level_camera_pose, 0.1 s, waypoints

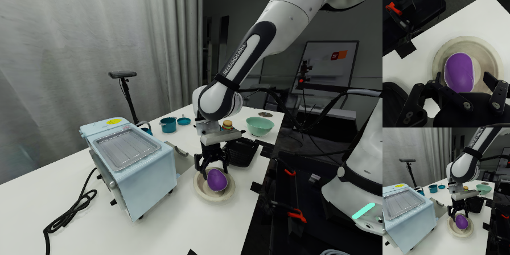R 86 406 358, 15 89 -43, -94 0 -33, 88. Camera 451, -1 46 89, 100 3 0
R522601339515589457406500467088

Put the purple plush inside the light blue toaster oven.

R522602339514590458406499467088
